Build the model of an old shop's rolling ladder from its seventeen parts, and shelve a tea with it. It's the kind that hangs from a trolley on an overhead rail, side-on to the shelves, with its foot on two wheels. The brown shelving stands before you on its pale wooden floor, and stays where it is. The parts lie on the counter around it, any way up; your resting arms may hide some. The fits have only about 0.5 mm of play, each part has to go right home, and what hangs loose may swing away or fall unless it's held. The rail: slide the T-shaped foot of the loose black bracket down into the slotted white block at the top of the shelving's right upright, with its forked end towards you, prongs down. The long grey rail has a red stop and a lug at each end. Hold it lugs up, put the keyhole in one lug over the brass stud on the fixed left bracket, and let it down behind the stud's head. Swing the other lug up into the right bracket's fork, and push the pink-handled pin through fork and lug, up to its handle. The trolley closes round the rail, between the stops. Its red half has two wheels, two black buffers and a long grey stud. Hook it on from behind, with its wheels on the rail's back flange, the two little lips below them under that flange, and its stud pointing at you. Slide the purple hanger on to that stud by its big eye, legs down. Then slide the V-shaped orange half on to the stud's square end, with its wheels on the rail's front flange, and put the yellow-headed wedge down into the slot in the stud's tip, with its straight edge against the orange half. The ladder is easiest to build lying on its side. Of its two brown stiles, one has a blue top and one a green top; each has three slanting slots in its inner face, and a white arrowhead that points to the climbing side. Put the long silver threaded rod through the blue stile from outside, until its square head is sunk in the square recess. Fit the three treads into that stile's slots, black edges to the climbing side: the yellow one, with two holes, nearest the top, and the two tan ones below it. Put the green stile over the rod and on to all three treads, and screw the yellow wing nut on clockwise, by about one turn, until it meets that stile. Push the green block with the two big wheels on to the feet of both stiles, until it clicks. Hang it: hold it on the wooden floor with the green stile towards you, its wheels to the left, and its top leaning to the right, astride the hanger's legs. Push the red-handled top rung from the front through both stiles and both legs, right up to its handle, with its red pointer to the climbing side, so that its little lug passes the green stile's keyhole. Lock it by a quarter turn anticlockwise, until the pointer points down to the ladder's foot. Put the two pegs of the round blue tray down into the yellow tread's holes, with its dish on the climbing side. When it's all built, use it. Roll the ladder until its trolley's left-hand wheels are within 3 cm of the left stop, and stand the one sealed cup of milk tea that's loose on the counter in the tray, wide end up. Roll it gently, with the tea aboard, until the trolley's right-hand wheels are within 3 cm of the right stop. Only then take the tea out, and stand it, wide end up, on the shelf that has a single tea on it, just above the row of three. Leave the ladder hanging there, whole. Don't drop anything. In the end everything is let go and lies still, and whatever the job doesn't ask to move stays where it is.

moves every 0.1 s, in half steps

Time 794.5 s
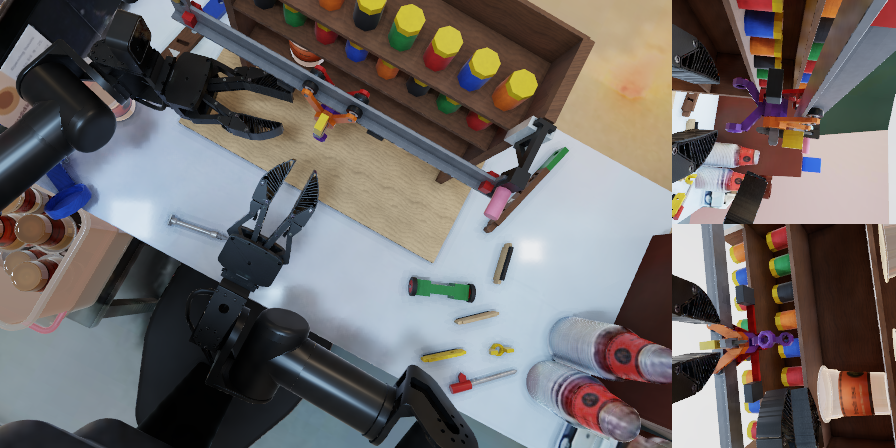C583 R502642281550471582413486548025e542649182 L496655302596490476475493403042e380648253

R507516491487502524500 L508546463499484515500
R507516491487500524500 L501546466502480516505
R507522491483500529500 L498550471505472521505
R506522487482500534500e487518458 L490550472508472523505
R506522487482498534500e483520451 L484540478509472520500
